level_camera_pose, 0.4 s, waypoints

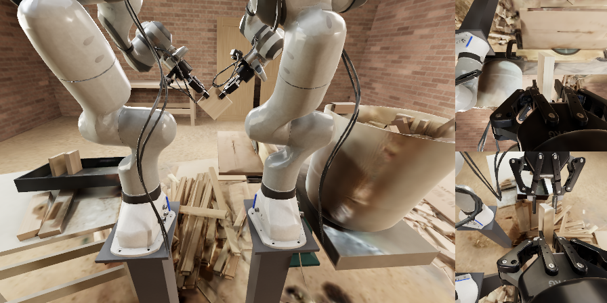R -21 171 899, -71 71 -5, -7 0 100, 18. L -89 169 894, 70 71 5, -7 0 100, 40. Camera 533, 1 45 89, 100 -3 0
R495543475429571495493500600018 L478542473570571505493500600040

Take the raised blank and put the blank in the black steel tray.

R495543475429571495493500600000 L479543474571570504494500600001
